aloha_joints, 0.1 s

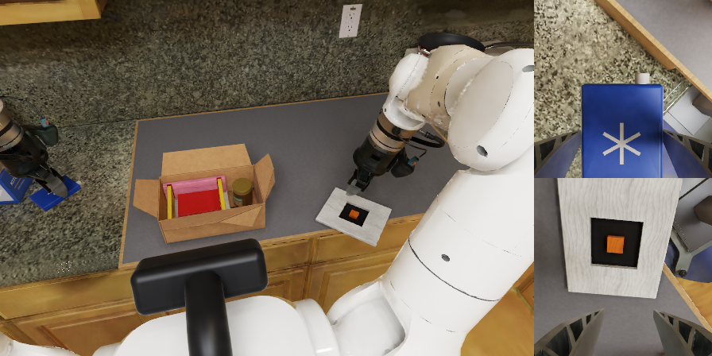R joints 79 -69 -110 -98 -85 -10 -61, 394 -329 174, 16 20 -97, -80 60 -1, 41. L joints -58 -61 81 -69 -80 36 -70, 485 327 196, 11 -13 -99, -73 -69 1, 60. Camera -118 -31 735, 71 -14 -69, -19 -98 0
[-1.017, -1.067, 1.421, -1.210, -1.398, 0.633, -1.230, 0.70, 1.377, -1.206, -1.923, -1.707, -1.477, -0.170, -1.057, 0.48]

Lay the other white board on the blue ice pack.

[-1.032, -1.093, 1.400, -1.220, -1.390, 0.615, -1.257, 0.22, 1.387, -1.178, -1.966, -1.723, -1.485, -0.156, -1.031, 0.47]
